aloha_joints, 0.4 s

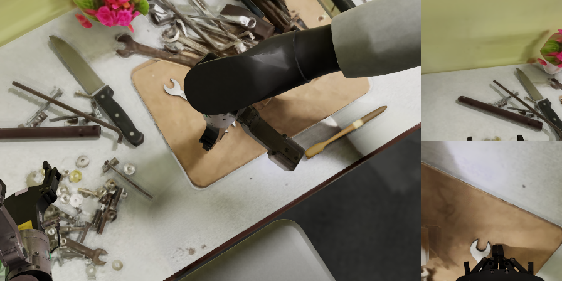R joints 95 24 -122 -89 -27 -43 46, 396 -91 19, 0 0 -100, -43 90 0, 0. L joints 7 18 0 -125 -27 61 8, 466 229 115, 81 -13 -57, -14 -99 3, 71. Camera 188 49 941, 21 -13 -97, -51 -86 0
[0.116, 0.315, 0.008, -2.177, -0.473, 1.060, 0.139, 1.00, 1.655, 0.423, -2.134, -1.550, -0.475, -0.756, 0.800, 0.00]

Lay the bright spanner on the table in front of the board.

[0.116, 0.315, 0.008, -2.177, -0.473, 1.060, 0.139, 1.00, 1.711, 0.419, -2.119, -1.531, -0.418, -0.813, 0.822, 0.38]
